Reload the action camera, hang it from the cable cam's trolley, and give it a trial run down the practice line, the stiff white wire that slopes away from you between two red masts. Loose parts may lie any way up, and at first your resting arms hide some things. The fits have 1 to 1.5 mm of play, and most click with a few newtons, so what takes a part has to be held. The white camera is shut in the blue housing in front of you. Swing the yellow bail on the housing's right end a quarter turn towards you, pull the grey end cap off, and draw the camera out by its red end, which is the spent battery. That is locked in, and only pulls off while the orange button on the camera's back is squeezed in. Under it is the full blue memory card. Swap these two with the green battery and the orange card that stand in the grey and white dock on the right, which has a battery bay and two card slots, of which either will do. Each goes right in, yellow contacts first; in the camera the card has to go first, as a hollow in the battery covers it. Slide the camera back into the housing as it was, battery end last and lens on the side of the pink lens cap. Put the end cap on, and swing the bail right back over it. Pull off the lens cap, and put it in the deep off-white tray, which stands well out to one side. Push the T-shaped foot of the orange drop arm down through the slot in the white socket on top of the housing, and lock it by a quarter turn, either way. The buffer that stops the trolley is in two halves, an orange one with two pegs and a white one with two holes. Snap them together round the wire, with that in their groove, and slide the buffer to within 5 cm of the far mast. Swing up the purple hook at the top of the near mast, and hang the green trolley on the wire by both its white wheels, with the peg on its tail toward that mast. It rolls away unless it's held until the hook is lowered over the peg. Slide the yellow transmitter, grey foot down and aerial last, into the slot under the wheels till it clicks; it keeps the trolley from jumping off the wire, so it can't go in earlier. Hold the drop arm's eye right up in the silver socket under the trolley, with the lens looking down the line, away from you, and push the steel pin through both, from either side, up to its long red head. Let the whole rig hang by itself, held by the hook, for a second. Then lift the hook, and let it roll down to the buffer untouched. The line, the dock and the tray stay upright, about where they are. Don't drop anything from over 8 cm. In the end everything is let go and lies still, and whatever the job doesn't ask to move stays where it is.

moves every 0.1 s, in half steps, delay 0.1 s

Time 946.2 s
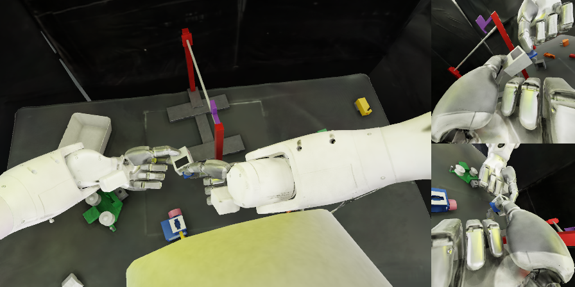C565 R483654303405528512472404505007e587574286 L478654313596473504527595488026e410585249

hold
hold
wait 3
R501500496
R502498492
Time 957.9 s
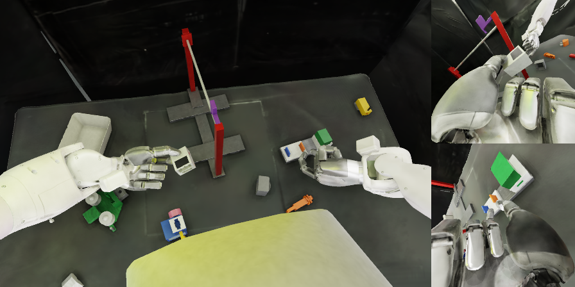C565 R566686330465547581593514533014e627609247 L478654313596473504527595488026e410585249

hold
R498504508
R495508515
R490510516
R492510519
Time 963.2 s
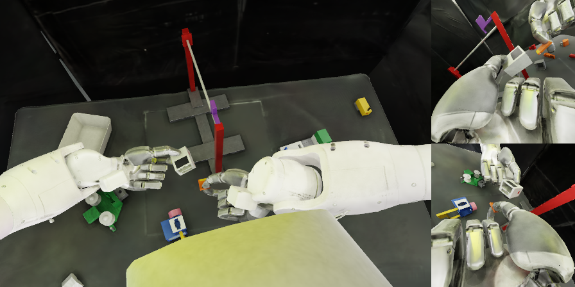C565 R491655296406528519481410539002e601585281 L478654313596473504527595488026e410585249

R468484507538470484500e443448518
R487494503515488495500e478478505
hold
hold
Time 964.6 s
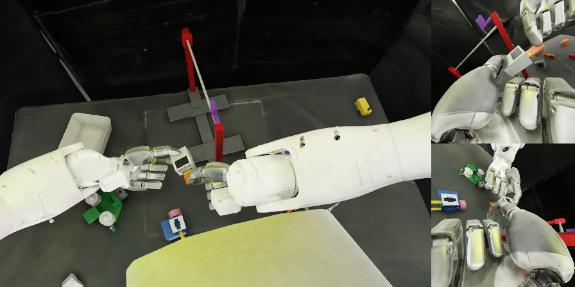C565 R485653299406534508467406512002e587571285 L478654313596473504527595488026e410585249

R497502503e484480500
R497500505
R499500506
R499500506
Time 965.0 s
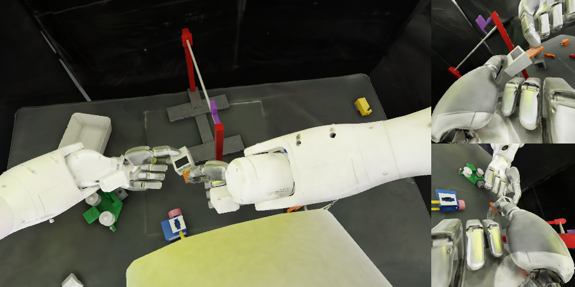C565 R484653300406534508467406512002e585569285 L478654313596473504527595488025e410585249

R499502506
R497502503
R497502503e488488499
R497502505e488488499
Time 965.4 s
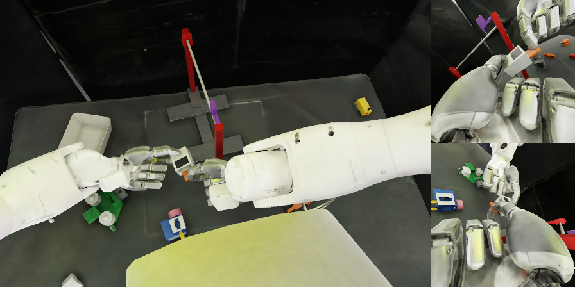C565 R484654301406534508467406512002e584569286 L478654313596473504527595488025e410585249

R496500507
hold
R500502502
R499502504
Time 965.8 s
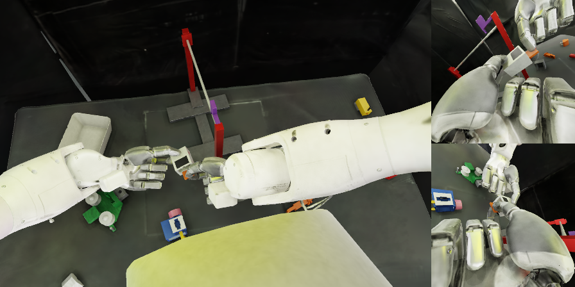C565 R483654302406534508467406512002e582568286 L478654313596473504527595488025e410585249

R499502506
R499502506
R497500503
hold
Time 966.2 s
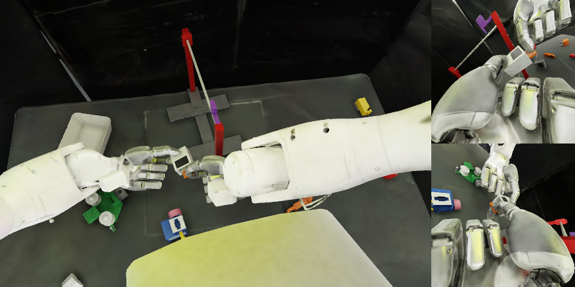C565 R483654303406534508467407512002e582568286 L478654313596473504527595488025e410585249

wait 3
R500500500
R502500498
R500500502
R499502504
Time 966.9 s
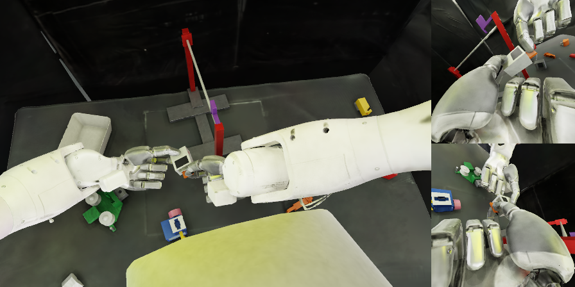C565 R483654303406534508467407512002e582568286 L478654313596473504527595488025e410585249

hold
hold
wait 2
R500500502500498498515
R500500502500498498515
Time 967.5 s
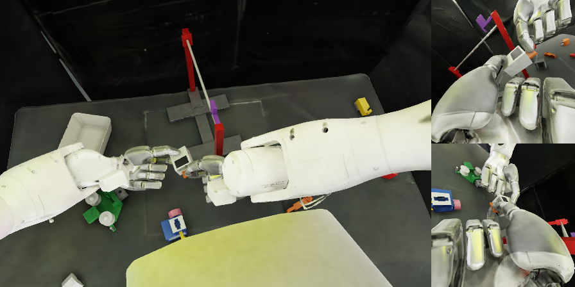C565 R483654303406535507466407513003e582568286 L478654313596473505527596488025e410585249

R500498502502500500510
hold
hold
hold
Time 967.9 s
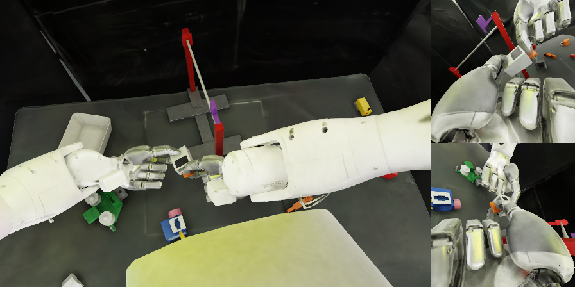C565 R483654303407535507466407512013e582567286 L478654313596473505528595488025e410585249

hold
R510494500
R522490501
R518494500
R530482503
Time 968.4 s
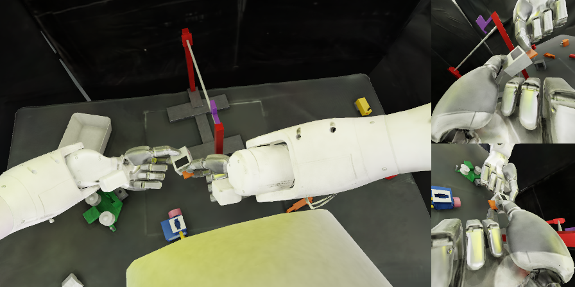C565 R485653303406535508466407512013e585566284 L478654313596473504528595488025e410585249

R545468508
R556454516500500500512
R559448519498500500512
R561444520500500500515
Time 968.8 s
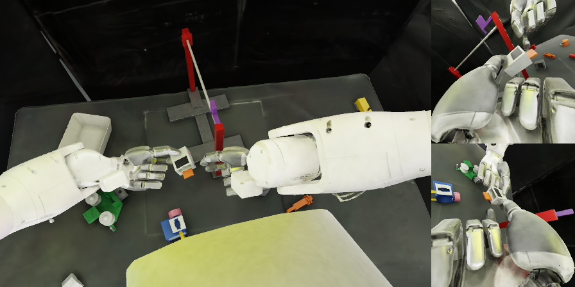C565 R495646305407535507466407512021e593560279 L478654313596473504528595488025e410585249

R561444520500500500510
R559446519500502500513
R559446521500502502509
R559444521500500502511
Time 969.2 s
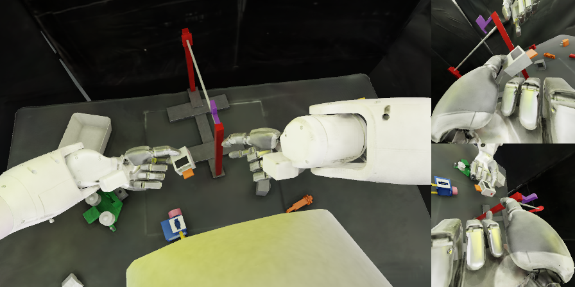C565 R508634309407535507466407512037e605554270 L478654313596473504527595488025e410585249

R559444521500500500508
R534466512
R510490502e500488490
Re494490499
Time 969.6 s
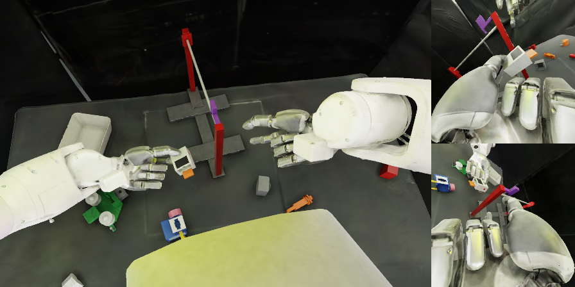C565 R517626313407535507466407512046e612551262 L478654313596473504527595488025e410585249

hold
hold
R500502502498502502500e502504502
R498508508490510506500e505514507
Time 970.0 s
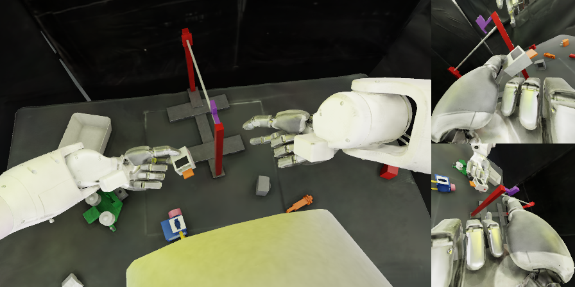C565 R517626313406535507466407512046e611551262 L478654313596473504527595488025e410585249

R500514516481520514500e510530512
R505524526471528520500e515546516
R509532533462536524500e519558516
R520542537453544527500e522568513
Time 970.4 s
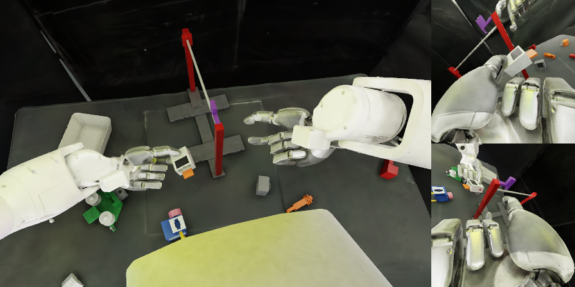C565 R517629317405526518481407533046e614558264 L478654313596473504527595488025e410585249

R536554543446552529500e525576508
R551566546442556530500e529580498
R568578544440560530500e529580488
R586586537438564529500e531574478
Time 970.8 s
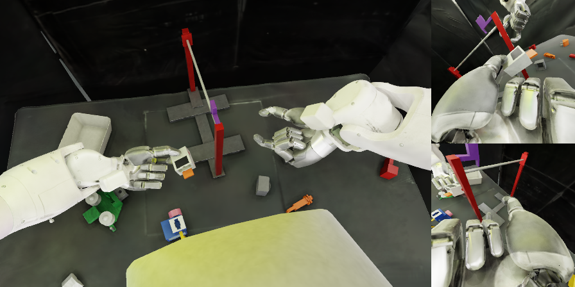C565 R526640327413518546520428567046e619573265 L478654313596473504527595488025e410585249

R606592531439564527500e532568468
R620596522441564524500e531560462
R628594512446562523500e528550457
R631586502453558520500e526538457
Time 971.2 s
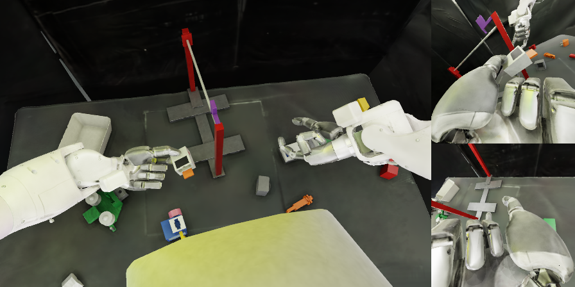C565 R549659334438529572565469569046e626587258 L478654313596473504527595488025e410585249

R626576493457554517500e522528458
R618564487466548513500e519520461
R601550485473538510500e516512467
R577536486482528508500e509506477
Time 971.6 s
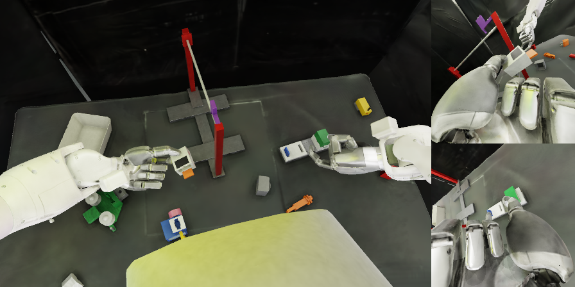C565 R575674333463545581589495544046e630593250 L478654313596473504527595488025e410585249

R543520491491516504500e505502487
R515506497496506501500e501502494
hold
hold
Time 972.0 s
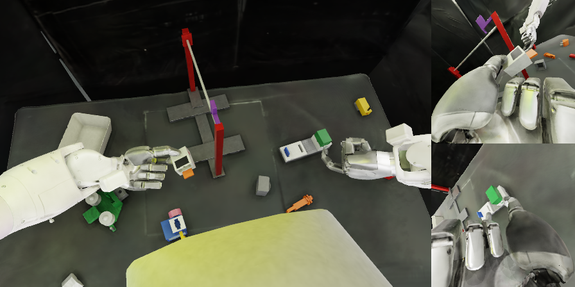C565 R583677332469550581594500535046e631593247 L478654313596473504527595488025e410585249

hold
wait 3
R498506508
R494510517
R490512518
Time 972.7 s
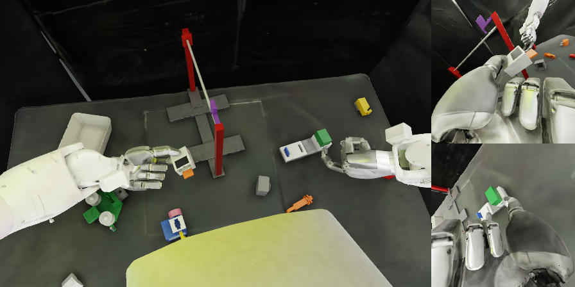C565 R582678333470550581594500535046e631594248 L478654313596473504527595488025e410585249

R490512516
R492512517
R492510519
R492512519
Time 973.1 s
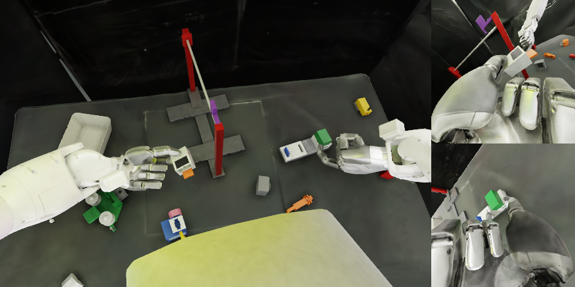C565 R581680337470550581594500535046e628596252 L478654313596473504527595488025e410585249

R490512518
R490512518
R492512519
R493508513500500500489
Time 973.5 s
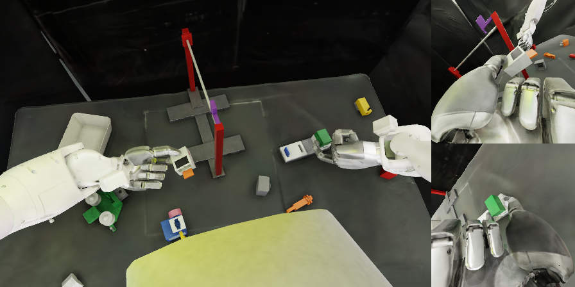C565 R579683341470550581594500535046e626598256 L478654313596473504527595488025e410585249

R494506507500500500489e496516499
R497504503500500500460e499514496
R500504498500500500465
R500500500500500500478
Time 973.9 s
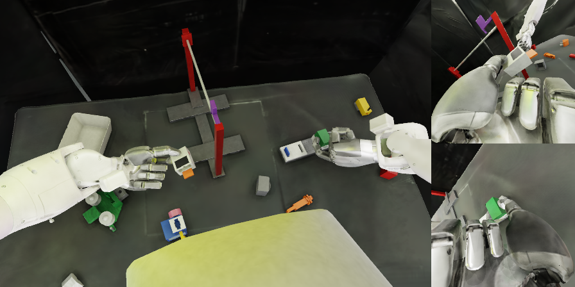C565 R579684343470550581594500535025e625600257 L478654313596473504527595488025e410585249

R500500500500500500478
R500502498500500500478
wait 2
R500488500
R500476500
R500468502
R500468500
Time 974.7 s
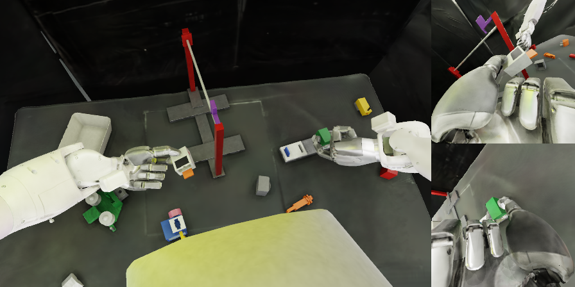C565 R578681342470550581594500535025e626599256 L478654313596473504527595488025e410585249

R502468500
R502470502
R500470502
R500472500
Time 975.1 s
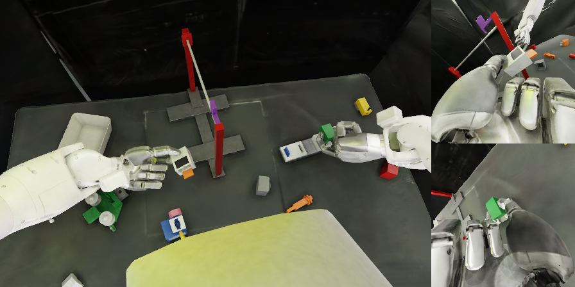C565 R579675342470550581594500535025e628596253 L478654313596473504527595488025e410585249

R502444500
R500416500
R502444502
R502484502
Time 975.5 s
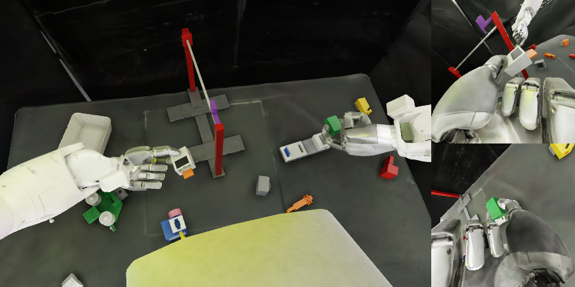C565 R578663342470550581594500535025e630593250 L478654313596473504527595488025e410585249

hold
hold
R491494494505496497490
R482488488507492495490
R481486486508492493490
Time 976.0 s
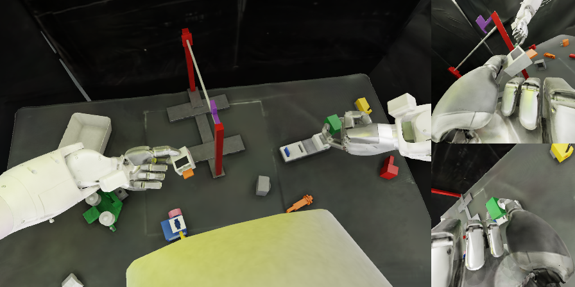C565 R577661341469549581593498537025e631592248 L478654313596473504527595488025e410585249

R483488486510492494490
R483486486510490494490
R486490491507494495490
R486488491505494495490
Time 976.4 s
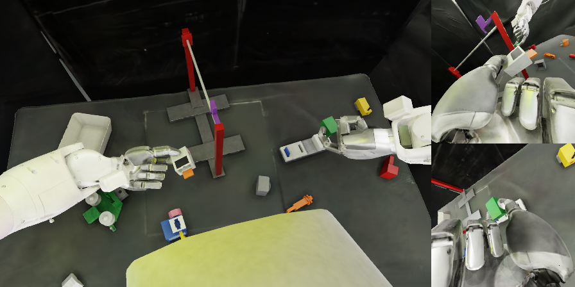C565 R573659338466545582590491543025e632591246 L478654313596473504527595488025e410585249

R482486488506492493490
R481484486508492493490
R481486486508494493490
R482486488508494493490
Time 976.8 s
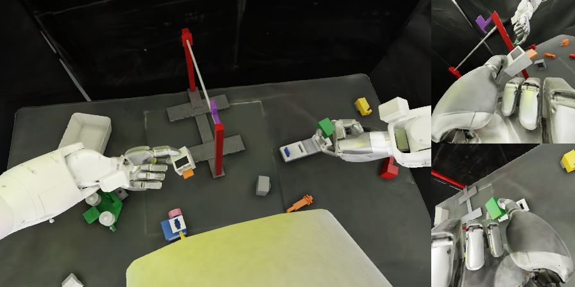C565 R569656335463543582587485547025e633590245 L478654313596473504527595488025e410585249

R482486488508492493490
R466472478513486488490
R450460468518478482490
R448458466521474480490
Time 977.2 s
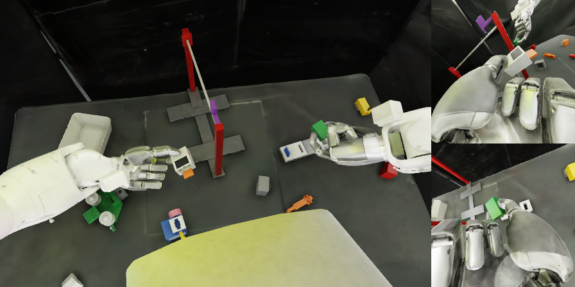C565 R563651331459540582581474553025e634589243 L478654313596473504527595488025e410585249

R450460468520474482490
R464470478515482487490
R477480485510488492490
R480486487508488493490
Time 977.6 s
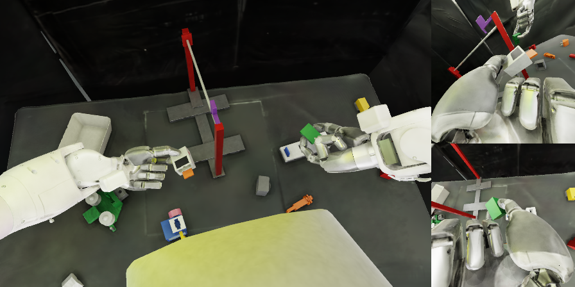C565 R554644325450535579568458561025e634588242 L478654313596473504527595488025e410585249

R478486487508488493490
R482486490508490493490
R482488490508488493490
R478488487510486494490
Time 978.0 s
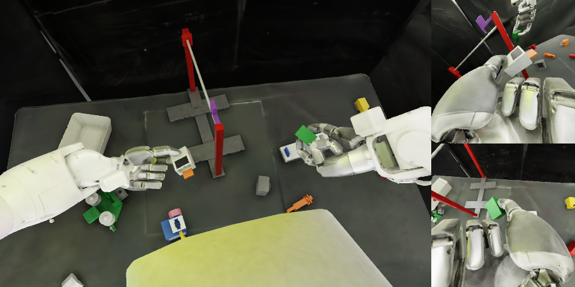C565 R550642322445533577560451564025e634588242 L478654313596473504527595488025e410585249

R476486487510488494490
R478486487508488493490
R484490490505490495490
R482492490507490495490
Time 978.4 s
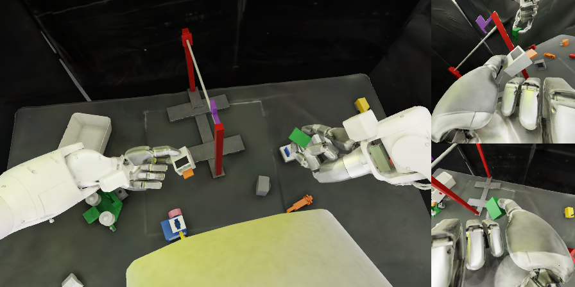C565 R545639320440531574552445565025e634588243 L478654313596473504527595488025e410585249

R478490489510488494490
R476490487510486494490
R476490487510486494490
R484494490505490497490
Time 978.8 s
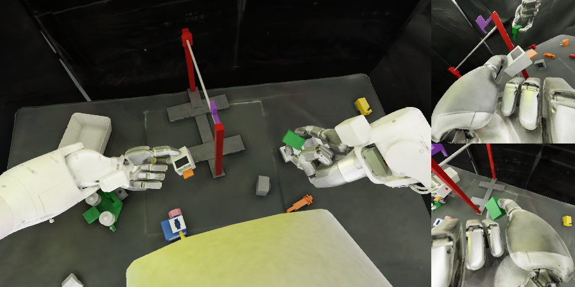C565 R541637317435530570543438566025e633587244 L478654313596473504527595488025e410585249

R484494490507490497490e496488507
R480492487510488494490e496486509
R476488489511486494490
R476492487510486494490
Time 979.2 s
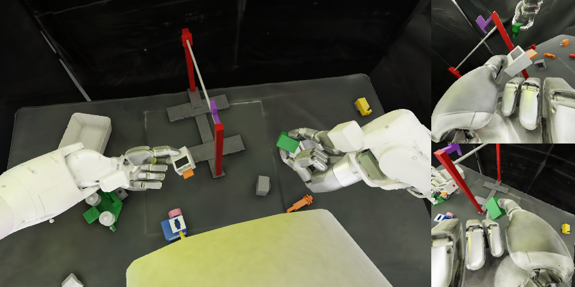C565 R537636315430528566535433565025e632586246 L478654313596473504527595488025e410585249

R484496490505490497490
R483496492507490497490
R478496489509488496490
R475496484510486494490
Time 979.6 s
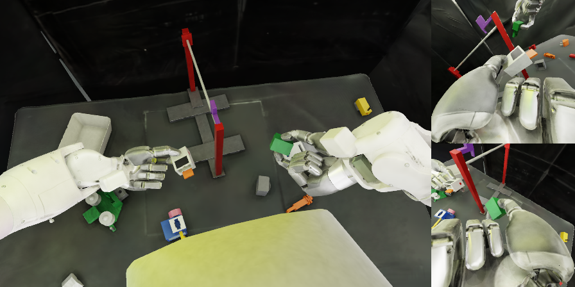C565 R533635312426527562527428564025e632586248 L478654313596473504527595488025e410585249

R475496484510486494490
R484498490505492497490
R485498493507492497490
R480498489510488494490e493484515
